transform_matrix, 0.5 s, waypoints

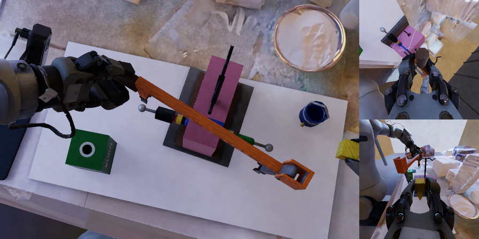R 378 -182 272, -2 99 11, 100 2 1, 26. L 366 172 252, 53 -58 -62, 68 -14 72, 23. Camera 222 25 864, 18 7 -98, 36 -93 0
right matrix: -0.004 1.000 -0.020 0.378 -0.110 0.019 0.994 -0.182 0.994 0.006 0.110 0.272; gripper: 0.026
left matrix: 0.505 0.682 0.529 0.366 0.800 -0.140 -0.583 0.172 -0.323 0.718 -0.617 0.252; gripper: 0.023

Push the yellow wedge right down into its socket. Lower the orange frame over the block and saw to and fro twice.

right matrix: -0.001 1.000 -0.022 0.379 -0.195 0.021 0.980 -0.179 0.981 0.005 0.195 0.287; gripper: 0.000
left matrix: 0.312 0.707 0.635 0.367 0.890 0.017 -0.456 0.175 -0.333 0.707 -0.624 0.173; gripper: 0.000
